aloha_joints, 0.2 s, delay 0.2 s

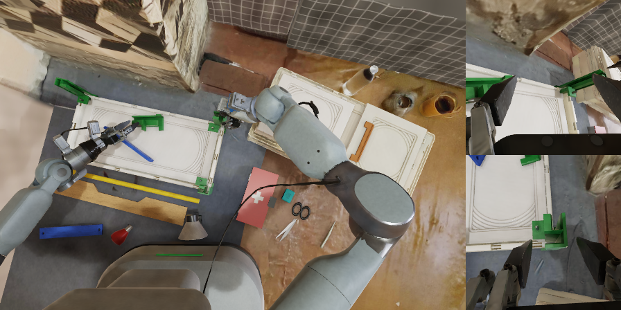R joints 5 45 -71 72 42 -15 -40, 525 -151 210, 11 48 -87, 98 -22 1, 53. L joints 57 -41 7 -80 -83 14 22, 504 178 214, 63 -66 -41, -24 -67 71, 85. Camera 303 -199 1137, 9 2 -100, 0 -100 -2
[0.993, -0.723, 0.120, -1.403, -1.443, 0.247, 0.387, 0.84, 0.093, 0.792, -1.242, 1.264, 0.734, -0.260, -0.695, 0.52]

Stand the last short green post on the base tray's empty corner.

[0.804, -0.712, 0.242, -1.271, -1.200, 0.332, 0.528, 0.84, 0.093, 0.792, -1.242, 1.264, 0.734, -0.260, -0.695, 0.52]
